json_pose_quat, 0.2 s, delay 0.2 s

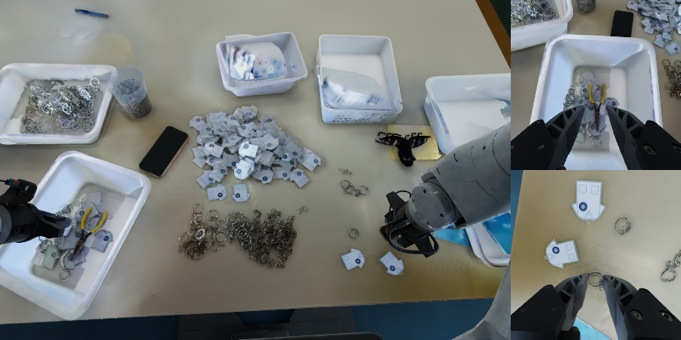R 280 -327 30, 1 0 -100, 94 34 1, 25. L 320 425 124, 35 -13 -93, -33 -94 0, 33. Camera 95 17 799, 43 -2 -90, -5 -100 0
{"right": {"position": [0.280, -0.327, 0.030], "rotation": [0.003, 0.574, 0.819, 0.001], "gripper": 0.025}, "left": {"position": [0.320, 0.425, 0.124], "rotation": [0.033, 0.968, -0.166, 0.186], "gripper": 0.033}}

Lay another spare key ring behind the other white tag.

{"right": {"position": [0.275, -0.326, 0.025], "rotation": [0.002, 0.573, 0.819, 0.001], "gripper": 0.015}, "left": {"position": [0.320, 0.425, 0.125], "rotation": [0.033, 0.968, -0.166, 0.187], "gripper": 0.034}}
